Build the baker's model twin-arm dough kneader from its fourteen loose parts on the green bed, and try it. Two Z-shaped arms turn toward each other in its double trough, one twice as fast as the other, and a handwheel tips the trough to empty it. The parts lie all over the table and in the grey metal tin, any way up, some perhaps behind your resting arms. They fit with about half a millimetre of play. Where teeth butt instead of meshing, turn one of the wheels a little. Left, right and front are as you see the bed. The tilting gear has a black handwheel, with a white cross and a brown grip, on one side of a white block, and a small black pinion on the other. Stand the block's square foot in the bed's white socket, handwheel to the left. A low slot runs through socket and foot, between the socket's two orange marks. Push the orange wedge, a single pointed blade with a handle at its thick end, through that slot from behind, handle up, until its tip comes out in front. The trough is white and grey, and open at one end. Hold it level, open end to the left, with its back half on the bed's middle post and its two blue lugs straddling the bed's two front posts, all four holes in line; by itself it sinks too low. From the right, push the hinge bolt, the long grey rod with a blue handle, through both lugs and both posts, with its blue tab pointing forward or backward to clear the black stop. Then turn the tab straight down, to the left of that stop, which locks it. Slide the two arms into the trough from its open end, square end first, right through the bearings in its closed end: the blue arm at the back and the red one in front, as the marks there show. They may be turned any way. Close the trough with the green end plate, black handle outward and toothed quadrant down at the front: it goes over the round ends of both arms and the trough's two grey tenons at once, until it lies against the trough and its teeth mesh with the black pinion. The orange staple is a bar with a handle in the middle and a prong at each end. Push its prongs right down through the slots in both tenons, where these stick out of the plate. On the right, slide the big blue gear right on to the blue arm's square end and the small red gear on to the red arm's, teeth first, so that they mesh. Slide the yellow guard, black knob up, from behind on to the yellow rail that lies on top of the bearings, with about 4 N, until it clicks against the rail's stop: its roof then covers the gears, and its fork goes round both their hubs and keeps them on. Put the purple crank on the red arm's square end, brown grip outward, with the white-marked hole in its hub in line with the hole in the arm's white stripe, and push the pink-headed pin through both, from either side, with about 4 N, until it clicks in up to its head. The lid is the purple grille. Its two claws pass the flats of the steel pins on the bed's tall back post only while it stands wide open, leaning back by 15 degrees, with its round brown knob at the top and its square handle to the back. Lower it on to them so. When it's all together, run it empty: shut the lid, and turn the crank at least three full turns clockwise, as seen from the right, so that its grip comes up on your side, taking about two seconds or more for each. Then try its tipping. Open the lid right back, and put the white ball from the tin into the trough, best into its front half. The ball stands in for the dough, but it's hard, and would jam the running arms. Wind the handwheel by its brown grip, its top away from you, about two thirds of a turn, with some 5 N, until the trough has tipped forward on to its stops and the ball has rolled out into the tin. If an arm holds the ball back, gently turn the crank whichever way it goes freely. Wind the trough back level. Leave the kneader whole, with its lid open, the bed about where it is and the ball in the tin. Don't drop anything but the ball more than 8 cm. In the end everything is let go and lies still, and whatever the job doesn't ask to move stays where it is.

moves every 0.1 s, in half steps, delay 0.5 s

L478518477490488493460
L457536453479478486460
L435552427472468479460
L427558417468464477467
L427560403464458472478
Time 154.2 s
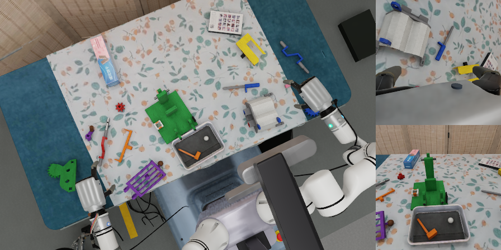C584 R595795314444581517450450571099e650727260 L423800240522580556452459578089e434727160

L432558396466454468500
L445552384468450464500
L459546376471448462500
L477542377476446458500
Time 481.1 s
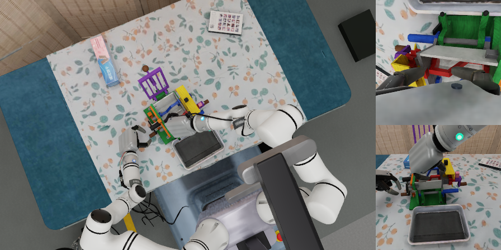C584 R496810292513589545415533459038e559701276 L458832278565574519447526581034e437731208

hold
hold
hold
hold
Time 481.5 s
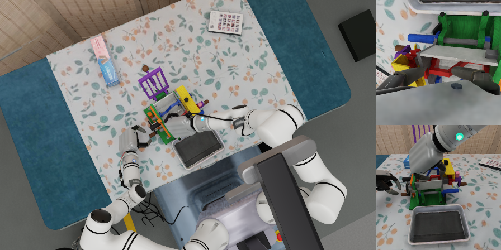C584 R496810292513589545415533459038e559701276 L458832278565574519447526581034e437731208

hold
hold
R498486491
R496470485
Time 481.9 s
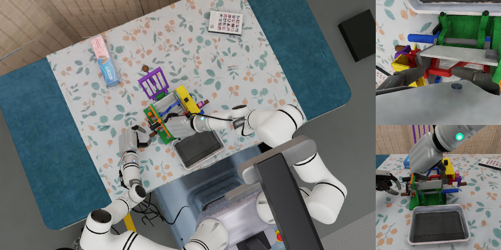C584 R495810292513589545415533459038e559701276 L458832278565574519447526581034e437731208

R493460480
R493460480
R532474496496510511500
R567486512490522520500
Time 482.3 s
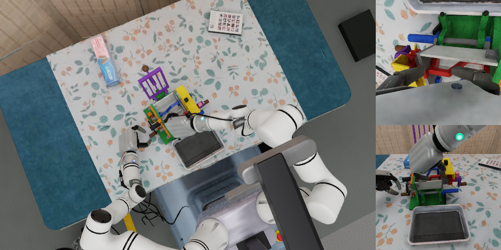C584 R496810291513588545415533459038e559699275 L458832278565574519447526581034e437731208

R611498531480538527500
R622492536478544534500
R640492540476550538500
R646492538476550541500
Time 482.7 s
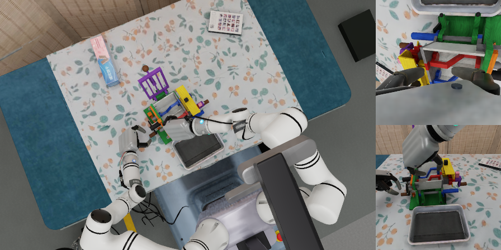C584 R495802288509589545414530459038e563695275 L458832278565574519447526581034e437731208

R652492538476550541500
R652492538477550542500
R650492540477550542500
R652494538477550540500
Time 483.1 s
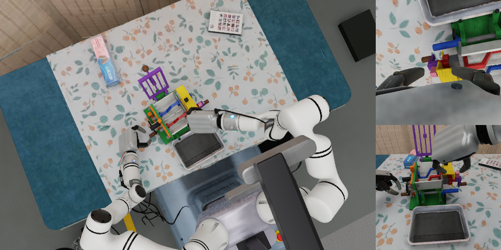C584 R518800294499595531402505483038e581701284 L458832278565574519447526581034e437731208

R651494537479550538500
R649494535480550540500
R641494534482546539500
R632494533482544536500
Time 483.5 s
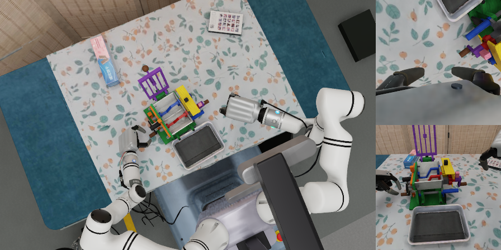C584 R551798303475595516407471524038e611716288 L458832278565574519447526581034e437731208

R612496528484536529500
R595498523488530524500
R550498513494518512500e530506473
R518502504498506501500e515498486
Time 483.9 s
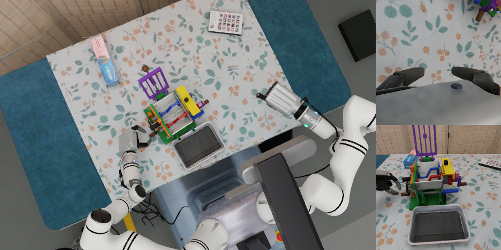C584 R576796310455588513428456554038e629725282 L458832278565574519447526581034e437731208

hold
hold
hold
hold
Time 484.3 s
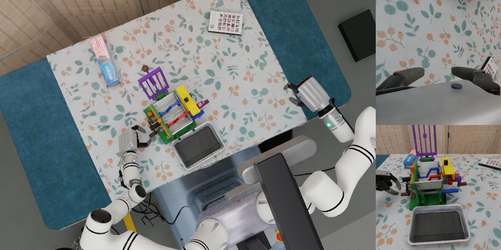C584 R595795314444581517450451571038e638729275 L458832278565574519447526581033e437731208

L510508503
L514516505
L518518504
L511512502
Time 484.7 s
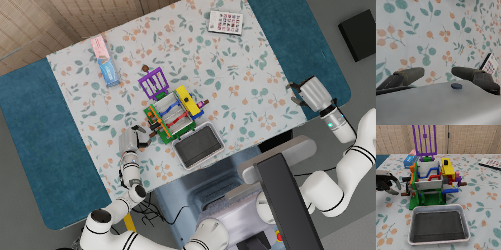C584 R595795314444581516449451571038e639729274 L458832278565574519447526581033e437731208

L508510501
L508510501
L511512502
L512512503
L512514503
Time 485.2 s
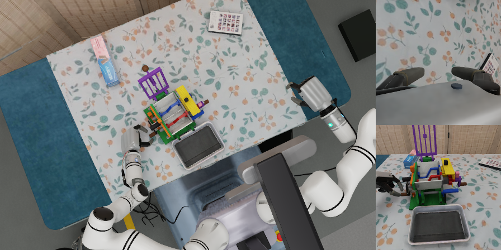C584 R595795314444581516449451571038e639729274 L461835279565574519447526581033e438734209

L508508501
L504504499
hold
L502502499500500500468
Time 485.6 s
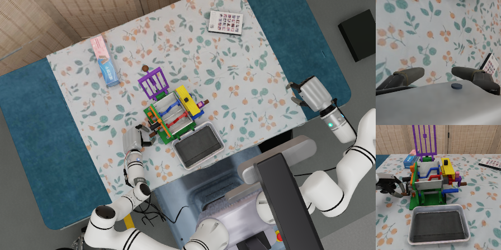C584 R595795314444581516449451571038e639729274 L462836279564574519447525581033e439735210

L502502499500500500468
L502502499500500500490
L502502499499500498490
L502500499499500498490
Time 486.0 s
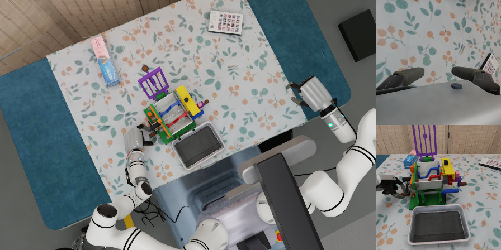C584 R595795314444581516449451571038e639729274 L463837280564574519447525581024e440737210

hold
hold
hold
hold
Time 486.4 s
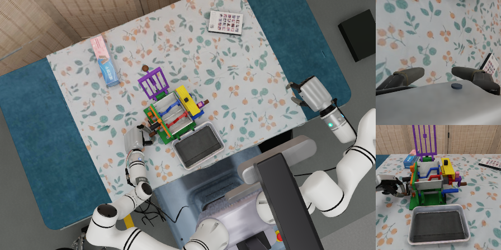C584 R595795314444581516449451571038e639729274 L463838280564574519447525581015e440737210

L505496496
L505494494
L505490496
L503490498
L503490498
L502488499
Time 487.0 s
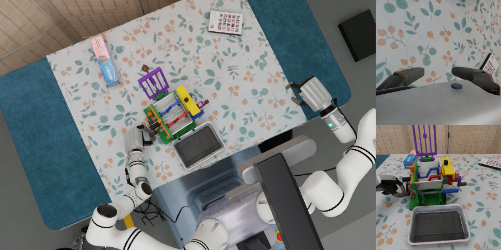C584 R595795314444581516449451571038e639729274 L463837279565574519447526581015e439736210

L501488502
L500488503
L500486503
L498486504
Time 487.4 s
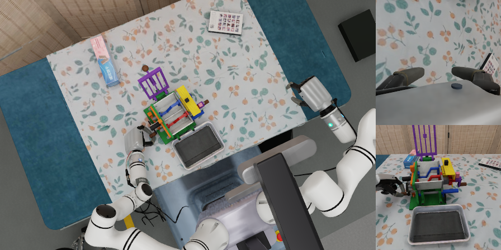C584 R595795314444581516449451571038e639729274 L463835279565574519447526581015e439735210

L498488507
L496488508
L494486509
L494486509
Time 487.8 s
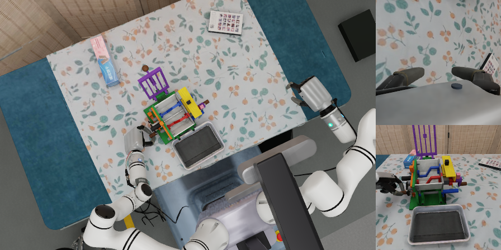C584 R595795314444581516449451571039e639729274 L464833279565574518447526581015e439733211

L494488512
L492488513
L491488514
L490488517
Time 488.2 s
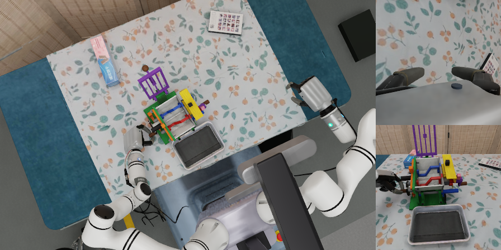C584 R595795314444581516449451571039e639729274 L463832279565574518448527581015e439731211

L489488518
L487488522
L485488524
L485488524
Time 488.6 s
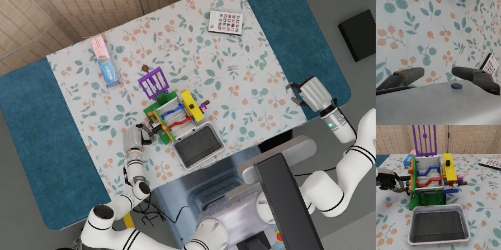C584 R595795314444581516449451571039e639729274 L463831280565574517448528581015e439729211

L484490522
L484490522
L484492522
L484494522
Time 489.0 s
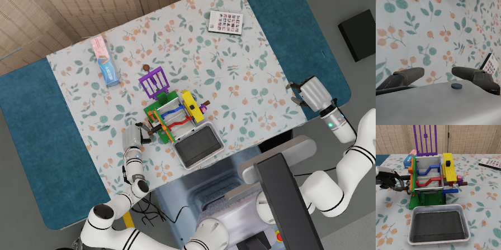C584 R595795314444581516449451571039e639729274 L462830282565574516449528581015e439728212

L484496522
L484498519
L484500519
L483500520
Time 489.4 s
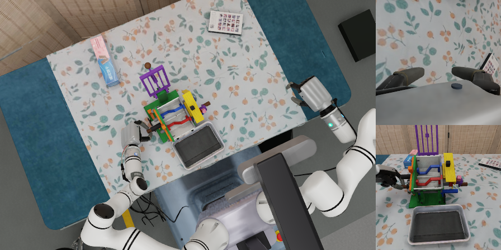C584 R595795314444581516449451571039e639729274 L461830284566574516449528581015e439728212

L483500520
L483498520
L484498519
L484500519
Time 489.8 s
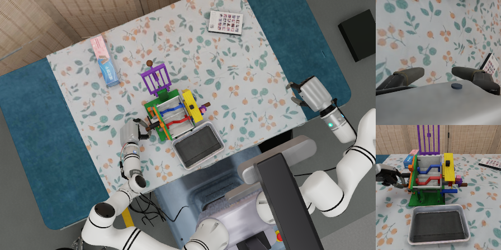C584 R595795314444581516449451571039e639729274 L460831285566574516449528581015e440729213

L485500516
L485500516
L485500516
L485502516504496502490
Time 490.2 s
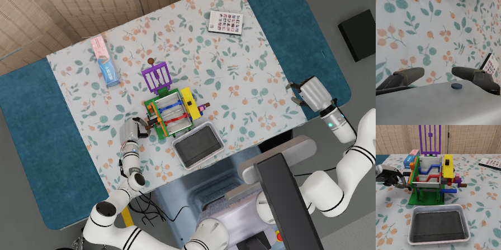C584 R595795314444581516449451571039e639729274 L459833287566574516449528581015e440731213

L486502515504496502490
L486500515504496502490
L488502514504498502490
L488502511506498501490
